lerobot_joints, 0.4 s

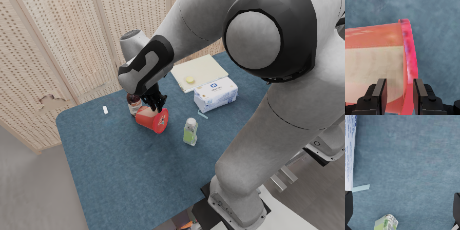R joints 17 -44 2 -170 28 126 42, 260 -88 236, -6 36 -93, -99 -10 3, 85. L joints 8 -1 6 -143 -5 131 30, 409 332 148, -17 -11 -98, -83 -52 20, 23. Camera -70 548 793, 51 -32 -80, -53 -85 0
{"right_j1.pos": 17.3, "right_j2.pos": -43.9, "right_j3.pos": 2.3, "right_j4.pos": -169.9, "right_j5.pos": 28.1, "right_j6.pos": 125.9, "right_j7.pos": 42.0, "right_grip.pos": 100, "left_j1.pos": 7.5, "left_j2.pos": -0.8, "left_j3.pos": 5.6, "left_j4.pos": -142.8, "left_j5.pos": -5.0, "left_j6.pos": 130.7, "left_j7.pos": 29.9, "left_grip.pos": 27}

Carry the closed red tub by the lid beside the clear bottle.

{"right_j1.pos": 17.3, "right_j2.pos": -43.9, "right_j3.pos": 2.3, "right_j4.pos": -169.8, "right_j5.pos": 28.1, "right_j6.pos": 125.9, "right_j7.pos": 42.0, "right_grip.pos": 100, "left_j1.pos": 7.5, "left_j2.pos": 0.0, "left_j3.pos": 5.5, "left_j4.pos": -143.4, "left_j5.pos": -5.3, "left_j6.pos": 132.2, "left_j7.pos": 30.1, "left_grip.pos": 27}
